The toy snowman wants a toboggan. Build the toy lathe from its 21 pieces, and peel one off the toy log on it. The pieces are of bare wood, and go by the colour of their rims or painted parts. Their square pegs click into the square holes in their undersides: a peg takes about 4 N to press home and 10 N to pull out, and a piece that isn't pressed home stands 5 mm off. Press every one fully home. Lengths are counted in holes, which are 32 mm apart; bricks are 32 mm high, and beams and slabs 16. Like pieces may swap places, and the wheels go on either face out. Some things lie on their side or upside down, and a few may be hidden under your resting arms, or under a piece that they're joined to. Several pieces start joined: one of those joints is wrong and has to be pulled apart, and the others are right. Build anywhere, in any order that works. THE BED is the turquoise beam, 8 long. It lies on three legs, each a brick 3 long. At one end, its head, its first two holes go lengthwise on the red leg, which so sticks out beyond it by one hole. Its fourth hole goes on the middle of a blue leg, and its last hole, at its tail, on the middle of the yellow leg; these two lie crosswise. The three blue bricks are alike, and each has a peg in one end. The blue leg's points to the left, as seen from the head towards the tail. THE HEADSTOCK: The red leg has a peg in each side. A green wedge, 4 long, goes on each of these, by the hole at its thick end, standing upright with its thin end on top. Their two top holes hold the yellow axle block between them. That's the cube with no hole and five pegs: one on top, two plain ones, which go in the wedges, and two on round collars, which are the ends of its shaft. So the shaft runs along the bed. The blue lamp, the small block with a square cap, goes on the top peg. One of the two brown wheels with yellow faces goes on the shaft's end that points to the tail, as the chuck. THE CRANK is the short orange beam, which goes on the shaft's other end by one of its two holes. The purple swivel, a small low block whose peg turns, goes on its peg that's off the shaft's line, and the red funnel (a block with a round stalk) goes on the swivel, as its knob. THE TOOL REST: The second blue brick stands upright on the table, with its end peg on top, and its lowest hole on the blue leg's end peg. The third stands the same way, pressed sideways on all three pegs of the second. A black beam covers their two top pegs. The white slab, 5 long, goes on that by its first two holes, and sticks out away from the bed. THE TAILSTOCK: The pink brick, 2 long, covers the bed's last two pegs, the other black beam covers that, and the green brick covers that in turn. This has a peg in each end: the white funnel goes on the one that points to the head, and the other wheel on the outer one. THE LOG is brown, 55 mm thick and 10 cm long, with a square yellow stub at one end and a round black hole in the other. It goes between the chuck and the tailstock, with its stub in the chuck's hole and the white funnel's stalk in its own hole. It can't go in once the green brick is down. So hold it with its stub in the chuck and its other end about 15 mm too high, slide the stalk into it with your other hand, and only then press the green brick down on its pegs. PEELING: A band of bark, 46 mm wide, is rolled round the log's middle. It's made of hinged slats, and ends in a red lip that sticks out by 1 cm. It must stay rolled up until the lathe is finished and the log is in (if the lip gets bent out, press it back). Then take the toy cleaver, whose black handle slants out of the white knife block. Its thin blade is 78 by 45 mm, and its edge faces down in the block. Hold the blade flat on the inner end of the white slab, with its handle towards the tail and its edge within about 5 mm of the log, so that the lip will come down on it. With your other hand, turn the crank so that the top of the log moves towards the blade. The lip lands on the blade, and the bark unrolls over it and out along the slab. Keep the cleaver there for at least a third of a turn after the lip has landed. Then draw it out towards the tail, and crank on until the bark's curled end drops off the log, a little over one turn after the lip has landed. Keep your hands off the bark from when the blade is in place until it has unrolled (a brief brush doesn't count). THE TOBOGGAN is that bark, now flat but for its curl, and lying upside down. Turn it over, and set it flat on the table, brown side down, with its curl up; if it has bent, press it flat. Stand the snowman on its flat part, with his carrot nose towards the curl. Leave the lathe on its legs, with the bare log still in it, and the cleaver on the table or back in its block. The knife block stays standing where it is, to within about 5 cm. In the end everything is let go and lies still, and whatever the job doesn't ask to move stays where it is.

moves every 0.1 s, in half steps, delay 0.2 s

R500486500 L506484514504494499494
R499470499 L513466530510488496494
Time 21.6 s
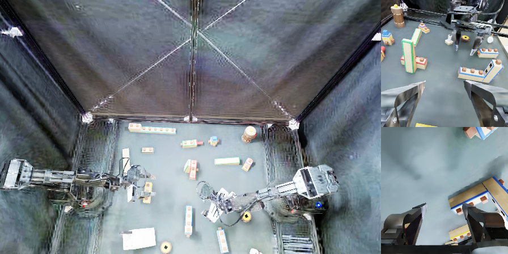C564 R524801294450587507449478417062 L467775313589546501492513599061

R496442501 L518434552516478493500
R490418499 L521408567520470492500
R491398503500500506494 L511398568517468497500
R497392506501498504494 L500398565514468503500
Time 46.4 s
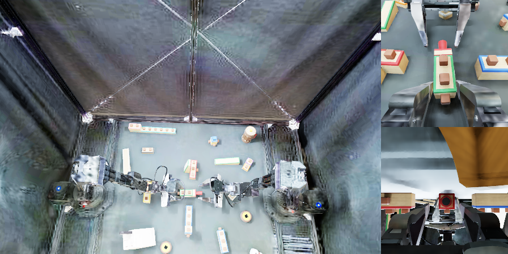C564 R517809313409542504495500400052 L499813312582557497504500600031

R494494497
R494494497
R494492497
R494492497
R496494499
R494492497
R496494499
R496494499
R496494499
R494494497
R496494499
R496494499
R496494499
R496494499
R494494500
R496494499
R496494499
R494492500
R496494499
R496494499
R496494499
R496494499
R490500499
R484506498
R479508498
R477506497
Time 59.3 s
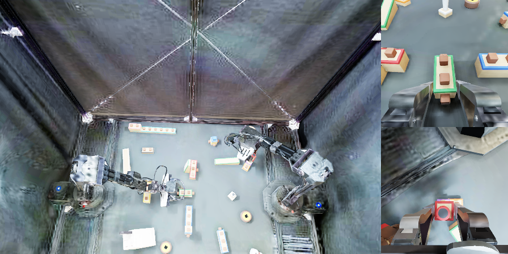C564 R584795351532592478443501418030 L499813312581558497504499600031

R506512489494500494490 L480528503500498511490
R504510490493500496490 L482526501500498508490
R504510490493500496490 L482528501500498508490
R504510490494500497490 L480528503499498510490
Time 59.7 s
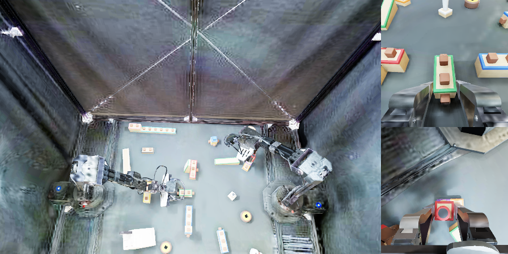C564 R584796351532592478443501418030 L499813312581558497504499600031

R504510493 L480528503500500511490
R504510490494500497490 L480528500500500511490
R504510490494500497490 L480528503500500511490
R506508489494500494490 L480528503500500511490
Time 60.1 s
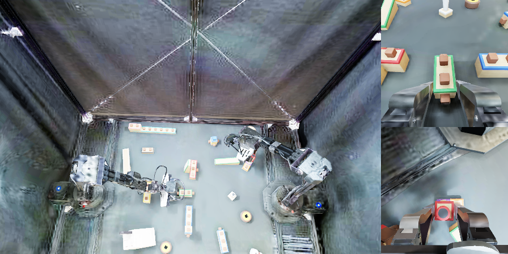C564 R584797351532592478443501418030 L499813312581558497504499600031

R506508492496500496490 L482528501501500510490
R504508490494500497490 L482528501501500510490
R506510489493500496490 L480528500499500510490
R506508489493500496490 L482528501499498510490
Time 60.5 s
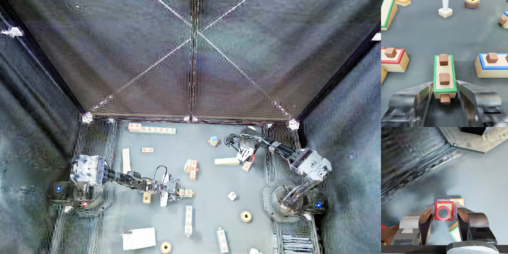C564 R584797351532592478443501418030 L498813312581558497504499600031

R504508490494500497490 L482528501501500510490
R506508492494500497490 L482528501501500510490
R506508492494500497490 L482528501500498508490
R506510489494500494490 L480528500501500510490
R506508489494500494490 L480528503500500511490
R504508490494500497490 L480528503500500511490
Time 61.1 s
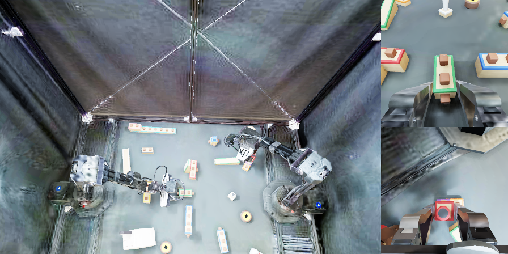C564 R584797351532592478443501418030 L498813312581558497504499600031

R504510490494500497490 L480528500500500511490
R504508490494500497490 L480528500501500510490
R504508490494500497490 L482528501501500510490
R507508490493500496490 L480528500500500511490
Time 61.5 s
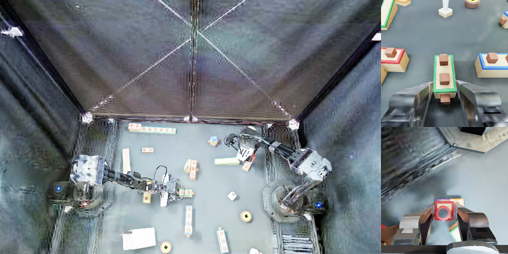C564 R584797351532592478443501418030 L498813312581558497504499600031

R507510490493500496490 L480528503500500511490
R506514489493500496490 L482528501500500508490
R507522490493500496490 L480528500501500510490
R507520490493500496490 L480528500501500510490
R507522490493500496490 L480528500500500511490
R509524489493500496490 L480528503500500511490
R507522490493500496490 L480528503500500511490
R507522490493500496490 L482528501501500510490
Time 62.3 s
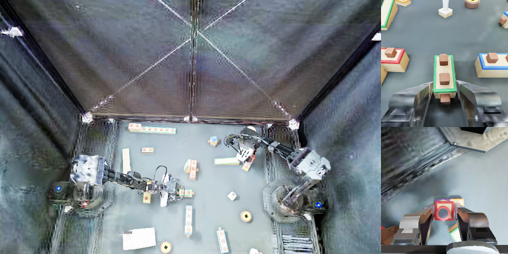C564 R584799351532592478443500418030 L498813312581558497504499600031

R510524490493500496490 L482528501501498510490
R510520490494500494490 L480528500500500508490
R509520492494500494490 L480528503499500510490
R507520490493500496490 L480528503500500511490
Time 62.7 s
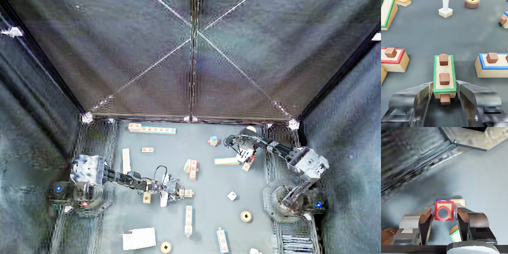C564 R584801351533592478443500418031 L498813312581558497504499600031

R507520490493500496490 L482526501501500510490
R507520490493500496490 L480528503500498511490
R507520490496500496490 L482528501500500511490
R509520489494500494490 L480528500500500511490
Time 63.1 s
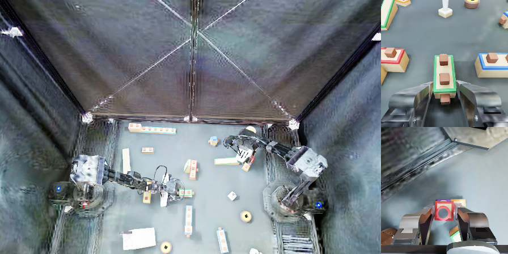C564 R584802351533592477443500418031 L498813312581558497504499600031

R507520490494500497490 L482528501500498511490
R500500500500500500490 L482528501500498511490
L482528501500500511490
L482526501500500508490
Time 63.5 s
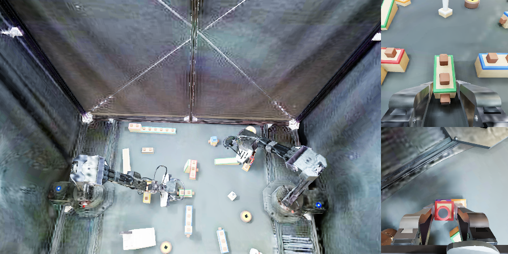C564 R584803351533592478443500418031 L498813312581558497504499600031

L482528501500500508490
L482528501501500510490
R501496496 L480528503500500511490
R503490494 L482528501501500510490
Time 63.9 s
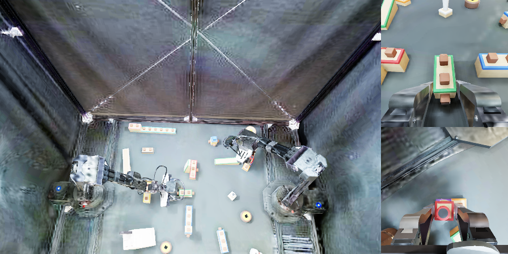C564 R584803351533592478443500418031 L498813312581558497504499600031

R501490496 L480528503500498511490
R503494497497500500490 L480528500500500511490
R501498496 L482528501499500510490
R501498496 L480528500500500508490
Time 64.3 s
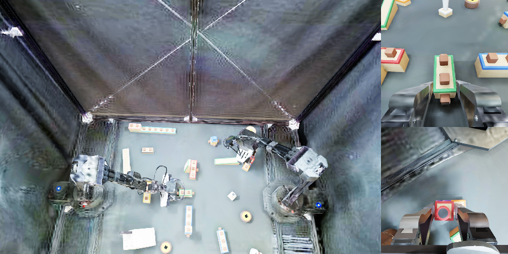C564 R585802351533592477443500418031 L498813312581558497504499600031

R501498496497500500490 L482528501501500510490
R501504499 L482528501501498510490
R501508499 L480528503500498511490
R501512499 L482528501500500511490
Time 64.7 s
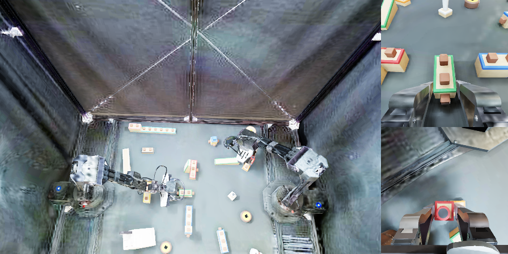C564 R585802351534591477443500418031 L498813312581558497504499600031

R503514497 L480528503500500511490
R504518496 L482526501500500508490
R504520493 L482526501501500510490
R504520493 L482528501501500510490
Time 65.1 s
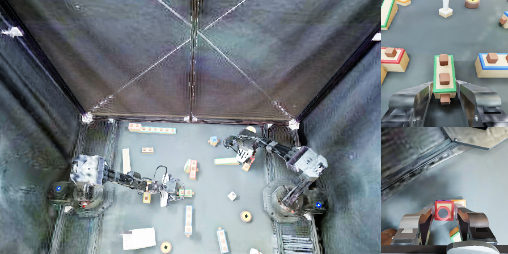C564 R584803351533592477443500418031 L498813312581558497504499600031

R506520494 L482528501499500510490
R500500500500500500490 L482526501500500508490
L482528501501500510490
L482528501501498510490
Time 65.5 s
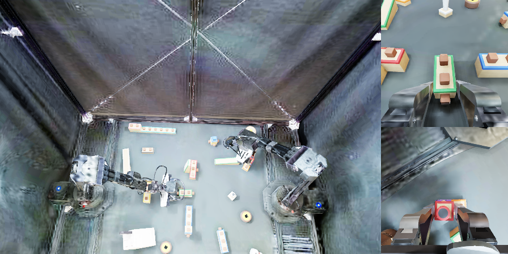C564 R584803351533592478443500418031 L498813312581558497504499600031

L482528501500500508490
R501504499 L482528501499500510490
R503506497497500500490 L480526503499500510490
R504510499 L482528501501500510490
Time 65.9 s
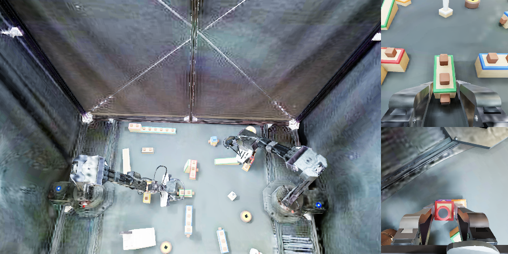C564 R584803351533592478443500418031 L498813312581558497504499600031

R506512497496502499490 L482528501501498510490
R509510494494502497490 L480528500500498511490
R510508493493502496490 L480528503500500511490
R511508489492502494490 L480528503500500511490
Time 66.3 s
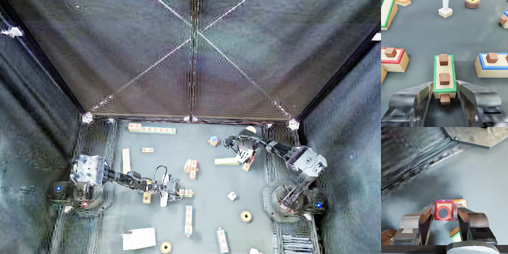C564 R584803351532592477443500418031 L498813312581558497504499600031

R513506487492500494490 L480528500501500510490
R503506494496500499490 L482528501501500510490
R497508500500498503490 L480528500500500511490
R491510506503498506490 L480528503500500511490
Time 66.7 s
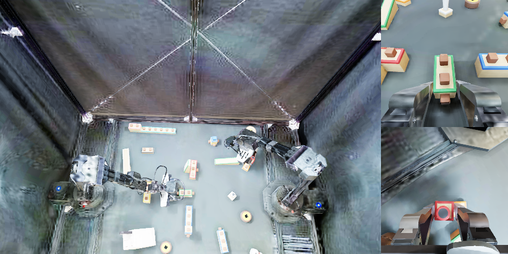C564 R585803351533591475442499419031 L498813312581558497504499600031

R486510508504498507490 L480528503499500510490
R496508499500500500490 L482528501501500510490
R506510489494500494490 L480528503501498510490
R510512482492500491490 L482528501500498508490
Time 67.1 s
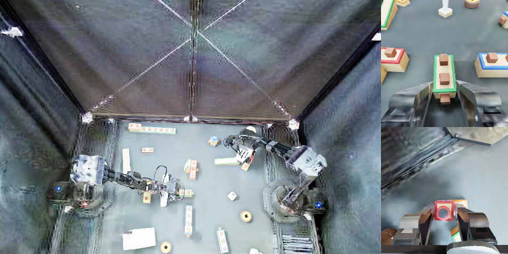C564 R584804352531592478442499418031 L498813312581558497504499600031

R513514479490500490490 L482526501499500510490
R506514486494500494490 L480528500500500511490
R497514494500498500490 L482528501501500510490
R492512500501498504490 L482528501501500510490
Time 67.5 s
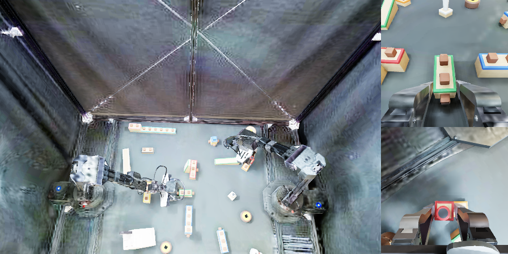C564 R585805351533591475442499419031 L498813312581558497504499600031

R487512504504498507490 L482528501499500510490
R492510497501498501490 L480528503500500511490
R501510487496498496490 L482528501501500510490
R507510482493498493490 L482528501501498510490
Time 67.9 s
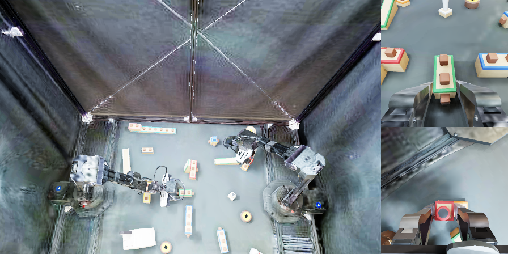C564 R584806352531592477442499419031 L498813312581558497504499600031

R511508477489500491490 L482526501501500510490
R506510483493500496490 L480528503500500511490
R497510491497498500490 L482526501500500508490
R492510500503498503490 L482528501500500511490
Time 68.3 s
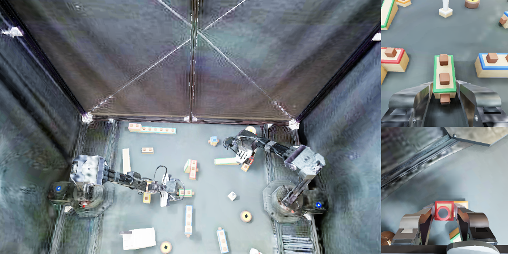C564 R584806351532591476442499419031 L498813312581558497504499600031

R486510503506498506490 L482528501501500510490
R492508497501498501490 L482528501500500508490
R501506487494500497490 L482528501499500510490
R506506480492500494490 L482526501499500510490
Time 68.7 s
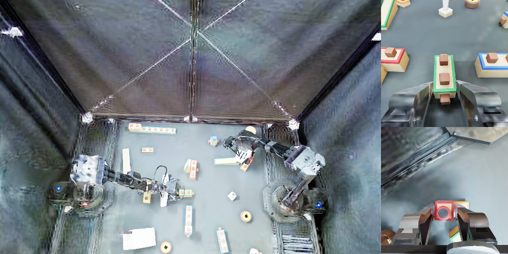C564 R583806351531592477442500419031 L498813312581558497504499600031

R510508476489500491490 L480528503501500510490
R510510479492498491490 L482528501501498510490
R509512489494500494490 L482528501500498511490
R504512499499498499490 L482528501500498511490
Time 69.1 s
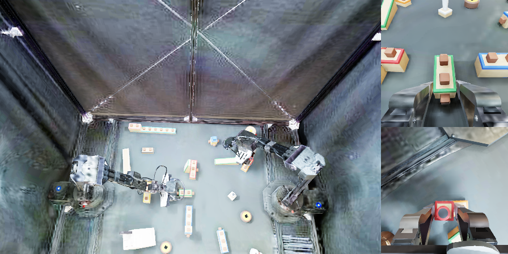C564 R584806350532591476442499419031 L498813312581558497504499600031

R504510504499498501490 L480528503500500511490
R503512503 L480528503501500510490
R504510501 L480528503501500510490
R504510499 L482528501499500510490
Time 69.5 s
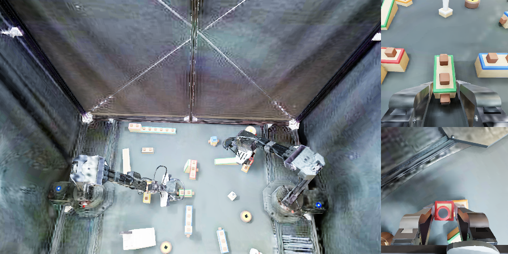C564 R584806350533591476442499418031 L498813312581558497504499600031

R504508499 L482528501501500510490
R500500500500500500490 L482528501501500510490
L482528501501500510490
L482528501499500510490
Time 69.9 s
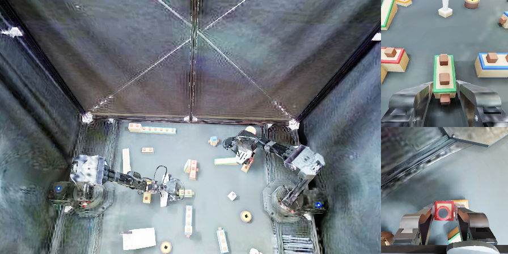C564 R584806350532591476442499418031 L498813312581558497504499600031

L480528500499500510490
L482526501501500510490
L482526501501500510490
L480528503500498511490
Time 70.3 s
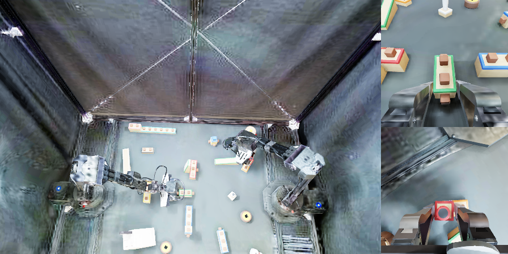C564 R584806350532591476442499418031 L498813312581558497504499600031

L480528503500498511490
L482528501500500511490
L482528501500500508490
L482528501500500508490
L482528501501500510490
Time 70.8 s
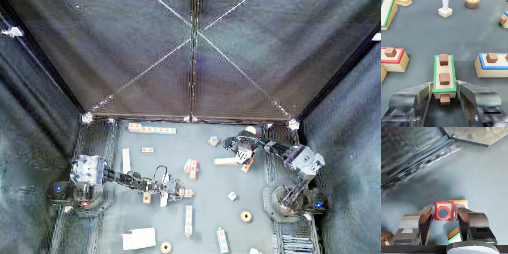C564 R584806350532591476442499418031 L498813312581558497504499600031

L482526501501500510490
R500502500 L482528501500500508490
R497508500 L483528503500498508490
R496514499499502501490 L482528501500498511490
R497516497 L482526501500500511490
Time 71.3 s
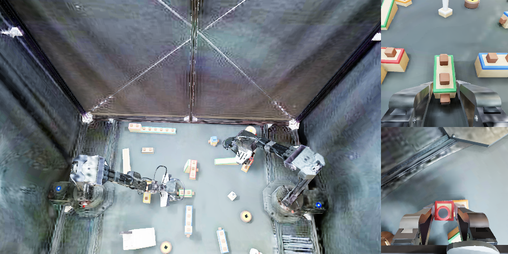C564 R584806350532591476442499418031 L498813312581558497504499600031

R499518496 L480526503500500511490
R500514497 L482528501501500510490
R501512496 L482528501501500510490
R500510497 L483526503500498508490
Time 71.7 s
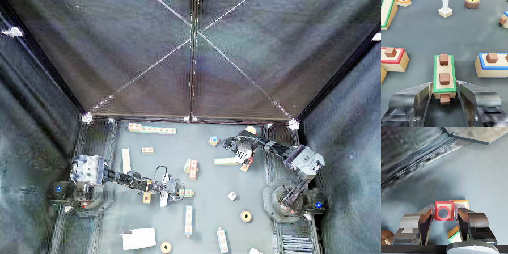C564 R583806351531592476442499418031 L498813312581558497504499600031

R500510497 L482528501500500508490
R500510497 L482528501500500508490
R500510497 L482526501499500510490
R500510497 L482528501500500511490
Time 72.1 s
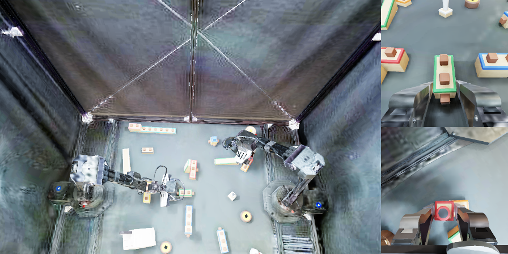C564 R583806351531592476442499418031 L498813312581558497504499600031

R500510497 L480528503501500510490
R500510497 L482528501501498510490
R500500500500500500490 L482528501500498511490
L482528501500500511490
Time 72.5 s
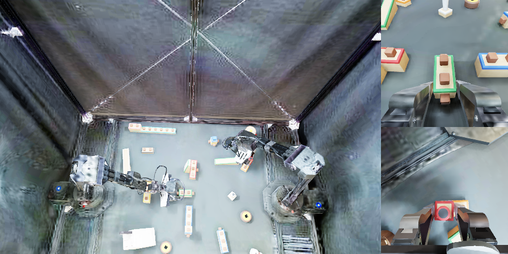C564 R583806351531592476442499418031 L498813312581558497504499600031

R501500499 L482528501500500511490
L482528501501500510490
L482528501501500510490
L482528501501500510490
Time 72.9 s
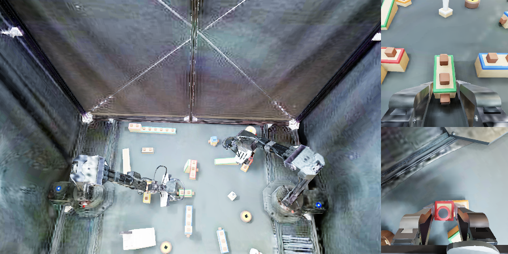C564 R583806351531592476442499418031 L498813312581558497504499600031

L480528503500500511490
L482528501501500510490
L482526501500500508490
L482528501501500510490
L482528501501500510490
L482528501501500510490
R500500500500500500518 L482528501501500510490
R500500500500500500518 L482528501501500510490
R500500500500500500515 L482528501501500510490
L482528501499500510490
L482528501499500510490
L482528501500500511490
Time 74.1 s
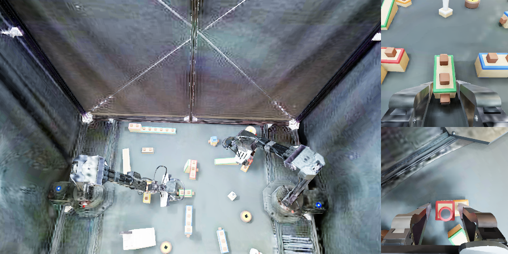C564 R583806351531592476442499418047 L498813312581558497504499600031

L482526501501500510490
R497488503 L482528501501500510490
R491474506 L482526501500500508490
R482452513 L482528501501500510490
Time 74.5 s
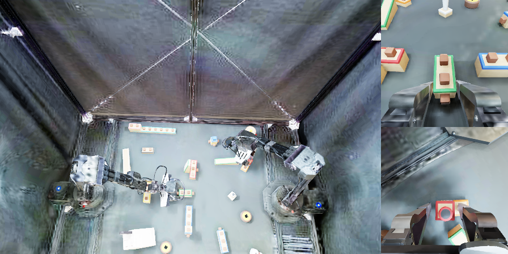C564 R583806351531592476442499418047 L498813312581558497504499600031

R474436520 L482526501501500510490
R473414518 L483528503500498508490
R473396518 L482528501500500511490
R451410478499504501500 L482528501501500510490
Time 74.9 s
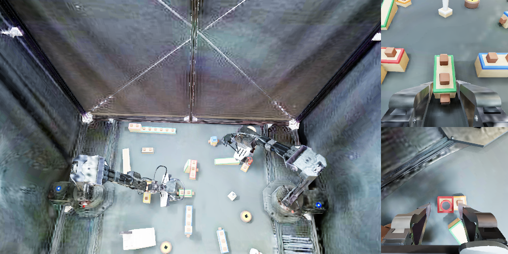C564 R581798353532592475441499419047 L498813312581558497504499600031

R430432440499510501500 L482528501501500510490
R412464405497514500500 L482528501501500510490
R409486388496516499500 L482528501501500510490
R416498378494518497500 L482528501499500510490
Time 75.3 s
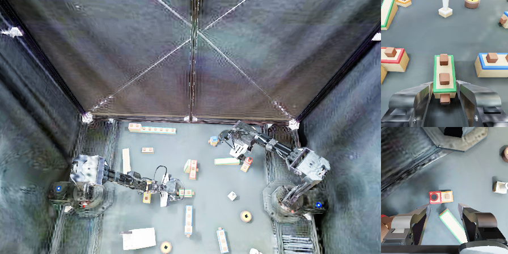C564 R573785347531591473437498423047 L498813312581558497504499600031

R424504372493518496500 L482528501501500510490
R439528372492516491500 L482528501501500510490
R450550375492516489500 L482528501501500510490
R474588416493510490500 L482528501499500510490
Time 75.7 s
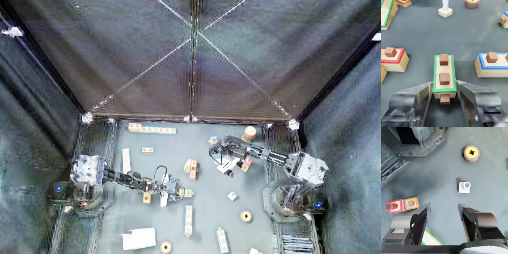C564 R559784326529590467427498431047 L498813312581558497504499600031

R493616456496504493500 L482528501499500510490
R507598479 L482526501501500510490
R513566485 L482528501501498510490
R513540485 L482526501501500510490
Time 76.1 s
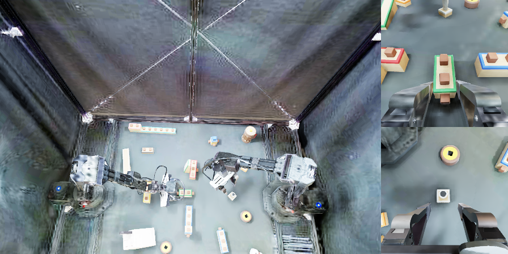C564 R553799313530588462423499436047 L498813312581558497504499600031

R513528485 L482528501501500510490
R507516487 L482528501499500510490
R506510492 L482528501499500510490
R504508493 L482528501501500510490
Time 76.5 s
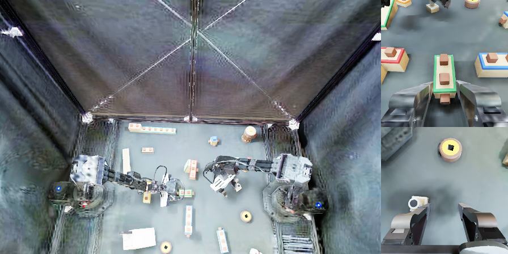C564 R555806312530588462422500437047 L498813312581558497504499600031

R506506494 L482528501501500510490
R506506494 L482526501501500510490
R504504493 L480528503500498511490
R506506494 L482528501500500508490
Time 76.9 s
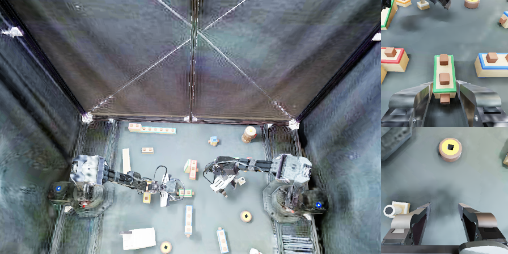C564 R555806312530588462422500437047 L498813312581558497504499600031

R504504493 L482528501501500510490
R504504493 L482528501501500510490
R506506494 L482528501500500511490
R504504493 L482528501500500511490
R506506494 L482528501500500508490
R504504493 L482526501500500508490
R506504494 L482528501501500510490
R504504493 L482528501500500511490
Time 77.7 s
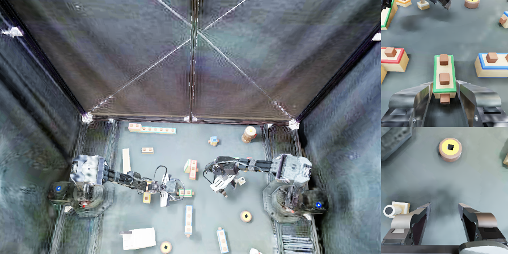C564 R555806312530588462422499437047 L498813312581558497504499600031

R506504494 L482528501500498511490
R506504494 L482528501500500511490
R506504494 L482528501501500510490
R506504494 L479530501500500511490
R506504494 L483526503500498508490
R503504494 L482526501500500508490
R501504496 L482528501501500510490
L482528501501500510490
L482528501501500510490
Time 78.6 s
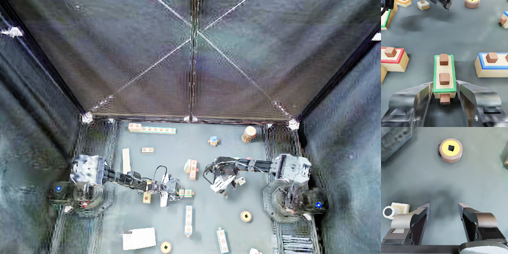C564 R555807311531587462423500436047 L498813312581558497504499600031

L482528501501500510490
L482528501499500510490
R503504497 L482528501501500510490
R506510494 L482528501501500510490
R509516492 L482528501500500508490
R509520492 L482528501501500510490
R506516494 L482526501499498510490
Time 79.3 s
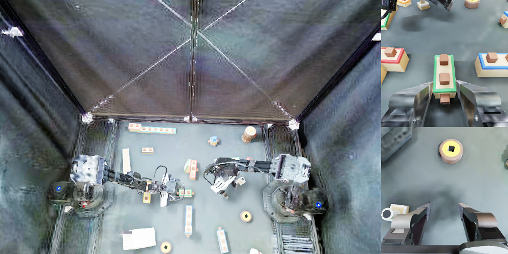C564 R556808310532587462423500436047 L498813312581558497504499600031

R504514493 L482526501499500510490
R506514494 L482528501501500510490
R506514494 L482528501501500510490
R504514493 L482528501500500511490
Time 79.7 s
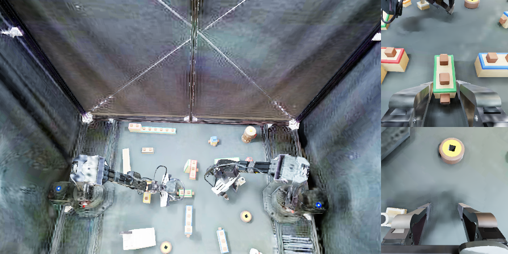C564 R557811309531587462423500436047 L498813312581558497504499600031

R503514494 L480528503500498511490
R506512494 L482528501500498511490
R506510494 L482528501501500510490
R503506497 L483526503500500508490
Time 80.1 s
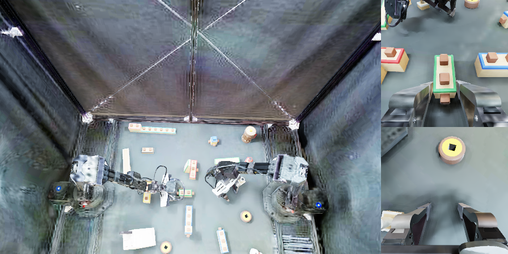C564 R558813308531587462423500436047 L498813312581558497504499600031

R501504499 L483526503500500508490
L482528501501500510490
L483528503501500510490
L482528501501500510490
